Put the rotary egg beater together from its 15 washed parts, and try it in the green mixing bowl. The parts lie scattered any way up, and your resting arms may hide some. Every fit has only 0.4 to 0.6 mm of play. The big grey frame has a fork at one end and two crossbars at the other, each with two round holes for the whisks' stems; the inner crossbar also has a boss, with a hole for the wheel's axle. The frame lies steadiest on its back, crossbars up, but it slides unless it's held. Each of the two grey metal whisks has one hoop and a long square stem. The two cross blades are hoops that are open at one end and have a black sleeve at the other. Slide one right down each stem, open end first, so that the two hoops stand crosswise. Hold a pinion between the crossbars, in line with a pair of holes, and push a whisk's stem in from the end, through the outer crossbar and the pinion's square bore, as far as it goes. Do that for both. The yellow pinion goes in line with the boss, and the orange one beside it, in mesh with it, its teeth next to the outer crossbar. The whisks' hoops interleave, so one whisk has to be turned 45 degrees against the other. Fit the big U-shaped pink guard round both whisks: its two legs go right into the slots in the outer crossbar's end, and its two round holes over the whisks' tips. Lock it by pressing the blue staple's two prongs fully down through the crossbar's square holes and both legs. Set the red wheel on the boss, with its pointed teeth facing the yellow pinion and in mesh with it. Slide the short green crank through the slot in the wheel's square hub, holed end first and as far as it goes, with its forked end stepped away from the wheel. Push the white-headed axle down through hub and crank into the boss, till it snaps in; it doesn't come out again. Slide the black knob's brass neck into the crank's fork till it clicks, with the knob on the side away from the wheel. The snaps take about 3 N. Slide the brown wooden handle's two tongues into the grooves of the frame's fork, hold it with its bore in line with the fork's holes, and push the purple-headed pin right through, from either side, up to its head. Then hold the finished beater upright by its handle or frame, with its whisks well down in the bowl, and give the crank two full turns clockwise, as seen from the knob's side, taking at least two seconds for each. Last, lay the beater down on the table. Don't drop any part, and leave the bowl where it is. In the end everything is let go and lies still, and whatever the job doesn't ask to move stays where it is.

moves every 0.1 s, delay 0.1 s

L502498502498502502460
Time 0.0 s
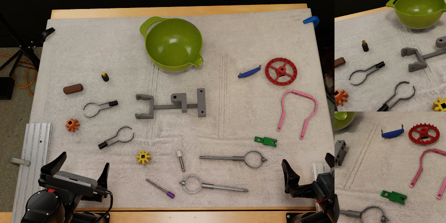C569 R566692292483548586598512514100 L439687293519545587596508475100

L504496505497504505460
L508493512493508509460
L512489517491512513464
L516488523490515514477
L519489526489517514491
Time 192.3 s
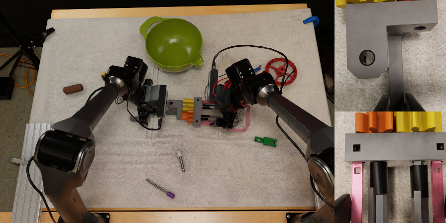C569 R518735339451587506512500599079 L476742343541591496489501401012

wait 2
R503500500
R506501500500499501490
R508501500
R508501500500499502490
R505500500
hold
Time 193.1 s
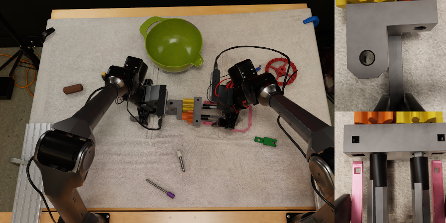C569 R520736339451587506512500599079 L476742343541591496490501401012

R499498500
R499497501
R499497501
R499498501
hold
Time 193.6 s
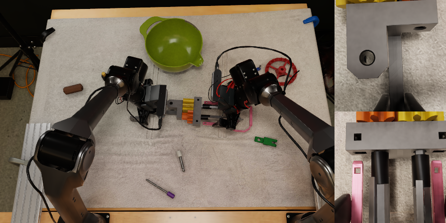C569 R520736339450586505511501599079 L476742343541591496490501401012

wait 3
R498499500
R496497500499500499490
R496497501
R497497501
R498498501
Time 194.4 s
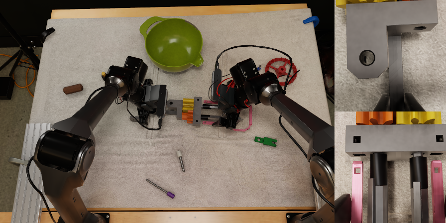C569 R520735340449586505511500599079 L476742343541591496490501401012

R498499500
R498499500
R498499500
R498500500
hold
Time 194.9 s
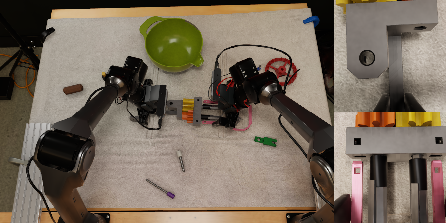C569 R519734340449586505511500599079 L476742343541591496490501401012

hold
hold
R501502501
R501502500
hold
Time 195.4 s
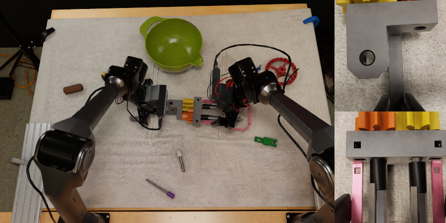C569 R519734340449586505511500599079 L476742343541591496490501401012

hold
hold
hold
R500501500
hold
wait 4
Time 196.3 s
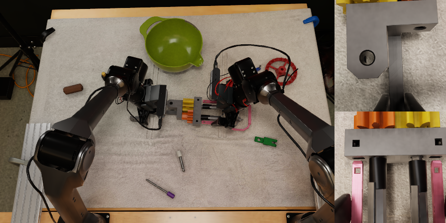C569 R519735340450586505511501599079 L476742343541591496490501401012

R499499500501499500490
hold
R498499500
R498499500
hold
R498499501
R498499501
R498499502
R498499502
R498500502
R498500501
R498500501
R495500502
R492500502
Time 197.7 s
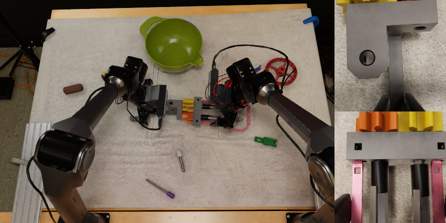C569 R518735339450587505511500599079 L476742343541591496490501401012

R491500502
R500500500500500500490
R500500500
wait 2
R503501500
R505501500
R508502500500500502490
R508502500
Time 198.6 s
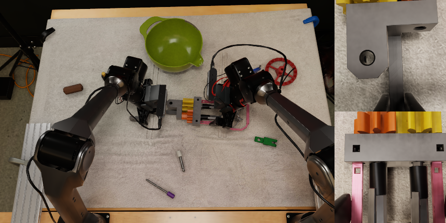C569 R518735340451587506511500599079 L476742343541591496490501401012

R506502499
R503500499
hold
hold
hold
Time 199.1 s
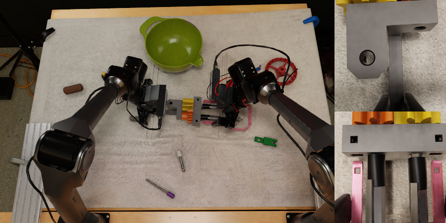C569 R519736340451587505511501599079 L476742343541591496490501401012

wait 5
R497498500
R494497499
R495497499
R496497500
R496498500
R497498501
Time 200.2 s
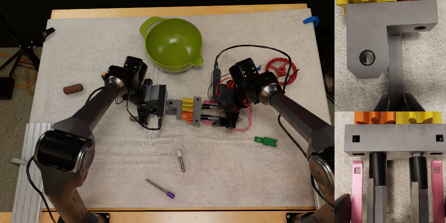C569 R519735340450586505511500599079 L476742343541591496490501401012

R497498501
R497498501
R497498501
R498498501
hold
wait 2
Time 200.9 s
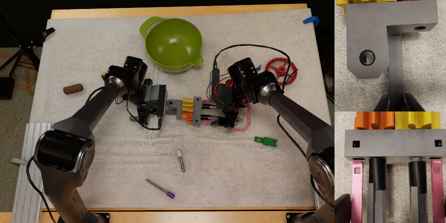C569 R518735340449586506511500599079 L476742343541591496490501401012

hold
R500501499
hold
R499501500
R499501500500499500490
hold
R499501500
R498502500
R498502500
R498502500
R498502500
R495502500
R492502500
R490502500
R500500500
R500500500500500500490
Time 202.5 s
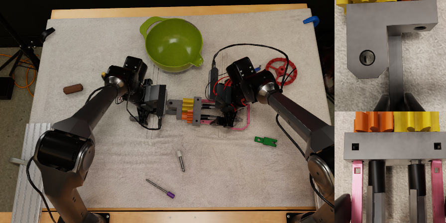C569 R518735340450587505511500599079 L476742343541591496490501401012

hold
hold
hold
R500500500
hold
R500501500
hold
hold
R499500500
hold
R499501500
R498501500
R498500500
R497500500
R497500500
R497500500
R497500500
R497500500
R497500500
R497500500
R497500500
R497500500
R497500500
R497500500
R500500500
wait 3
R501500500
R502500500
R503500500
R504501499
R504501499
R504501499
R504501499
R504501500
R504501499
R503500499
R503500499
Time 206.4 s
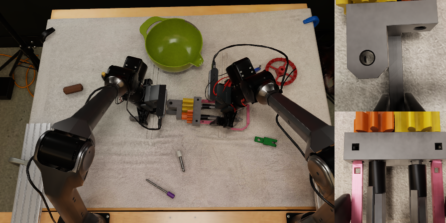C569 R518735340450586505511500599079 L476742343541591496490501401012

R503500500
R503500500
R502500500
hold
hold
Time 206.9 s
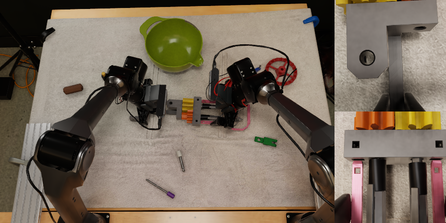C569 R518735340450586505510500599079 L476742343541591496490501401012

hold
R500500499
R499500499501500499490
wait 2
R499501501
R498501501
R498501501
R498501501
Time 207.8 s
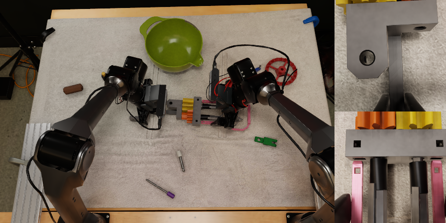C569 R518735340450586506510499599079 L476742343541591496490501401012

R497500501
R497500501
R497500501
R497500502
R497500502
